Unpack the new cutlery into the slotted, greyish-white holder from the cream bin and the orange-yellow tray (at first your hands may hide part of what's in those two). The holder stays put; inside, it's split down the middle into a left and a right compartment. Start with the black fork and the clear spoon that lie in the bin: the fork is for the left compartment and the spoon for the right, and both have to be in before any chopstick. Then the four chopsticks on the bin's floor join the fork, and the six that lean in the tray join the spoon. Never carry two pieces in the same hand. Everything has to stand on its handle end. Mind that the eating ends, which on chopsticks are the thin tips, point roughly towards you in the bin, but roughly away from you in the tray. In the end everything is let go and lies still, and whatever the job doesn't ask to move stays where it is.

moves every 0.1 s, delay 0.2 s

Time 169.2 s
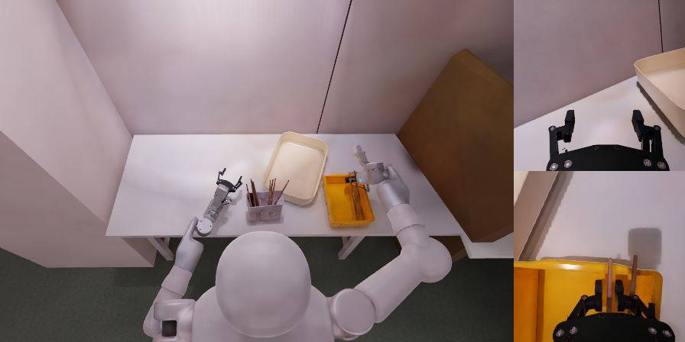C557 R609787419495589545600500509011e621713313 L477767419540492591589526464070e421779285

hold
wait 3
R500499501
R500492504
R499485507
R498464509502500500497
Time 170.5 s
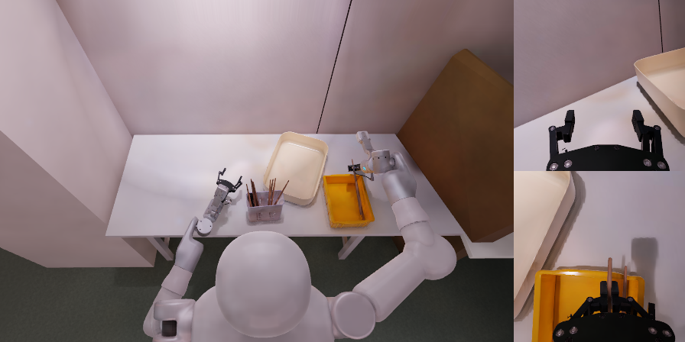C557 R609761423495585552600501509004e621705313 L477767419540492591589526464070e421779285

hold
hold
hold
R485491492504497503497
R471480485508494506497
R462469481511492507497
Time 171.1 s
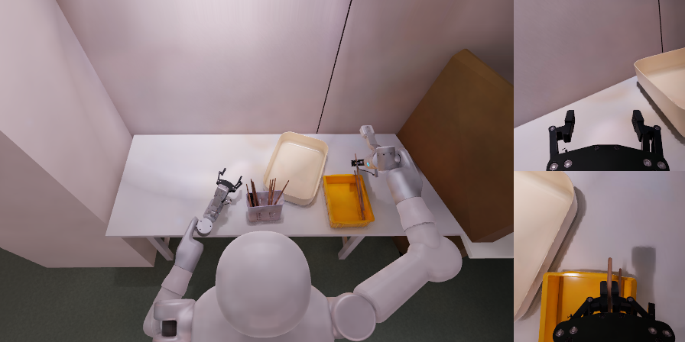C557 R608758423494584554599501510004e623703310 L477767419540492591589526464070e421779285

R458466479513491507497
R456465478513491508497
R457466478512491508497
R457466478512491508497
R456466477512491508497
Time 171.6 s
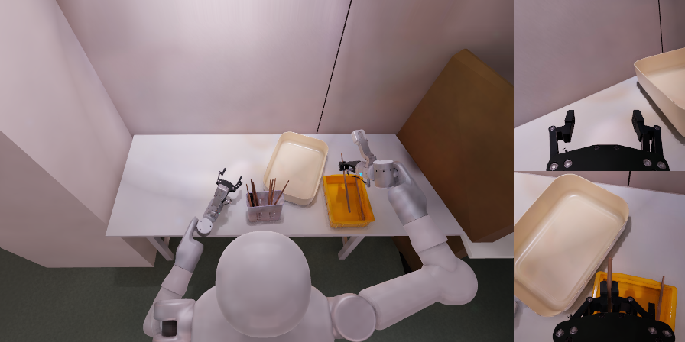C557 R587743414475570567596509526004e630705296 L477767419540492591589526464070e421779285

R456466477512491508497
R456466477512490508497
R457466477512490508497
R457466478513491507497
R456466477513491507497
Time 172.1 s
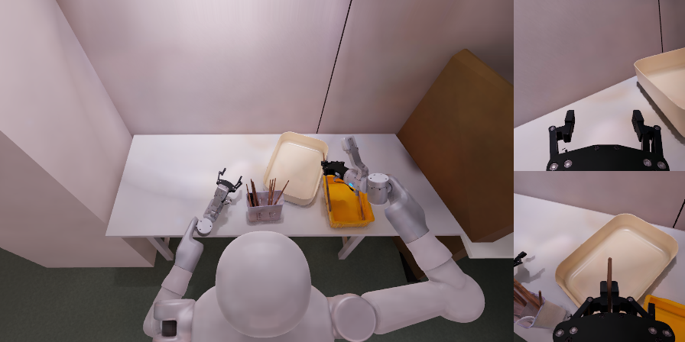C557 R563726403455549574588514544004e633707288 L477767419540492591589526464070e421779285

R456467476512491508497
R456467476512491508497
R456467476512490507497
R458469478512490507497
R460471479512491507497
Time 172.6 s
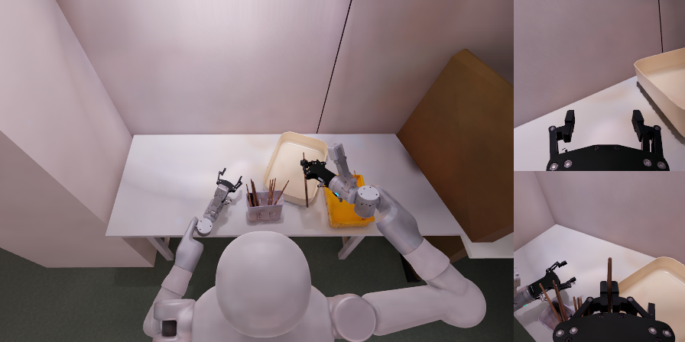C557 R540709392438524574578514561004e633708285 L477767419540492591589526464070e421779285

R466477482511490507497
R470481484511490507497
R478487489511491507497
R481492490511490507497
R489497495510492507497
